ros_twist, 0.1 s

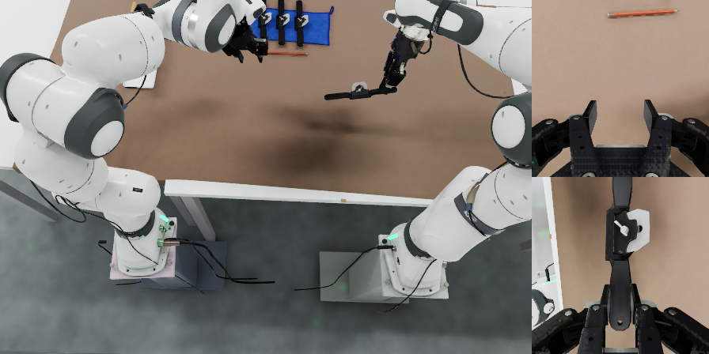R 393 -283 157, -40 20 -89, 91 -4 -42, 24. L 463 113 161, 13 -22 -97, -9 -97 21, 57. Camera -299 25 1114, 37 2 -93, 7 -100 1

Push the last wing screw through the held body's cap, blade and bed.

right_twist: {linear: {x: 0.000, y: 0.000, z: 0.000}, angular: {x: 0.00, y: 0.00, z: 0.00}}
right_gripper: {position: 0.000}
left_twist: {linear: {x: 0.007, y: 0.052, z: -0.008}, angular: {x: 0.08, y: -0.21, z: -0.02}}
left_gripper: {position: 0.057}
